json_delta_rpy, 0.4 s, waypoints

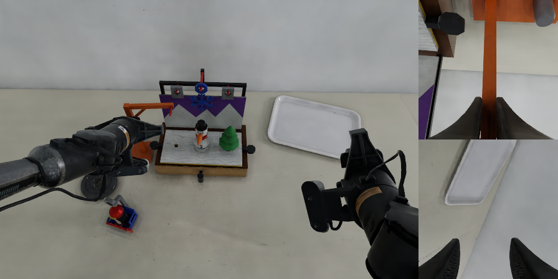R 325 -265 236, 78 -27 -57, 63 32 71, 43. L 479 181 132, 76 5 -65, -7 100 -1, 12. Camera 91 -20 628, 58 2 -81, 4 -100 0

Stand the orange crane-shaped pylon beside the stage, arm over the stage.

{"right": {"position": {"x": 0.1, "y": 0.1, "z": 0.0}, "grip": 0.44}, "left": {"position": {"x": -0.2, "y": 0.7, "z": -2.8}, "rotation": {"roll": -0.2, "pitch": 0.6, "yaw": 0.8}, "grip": 0.28}}
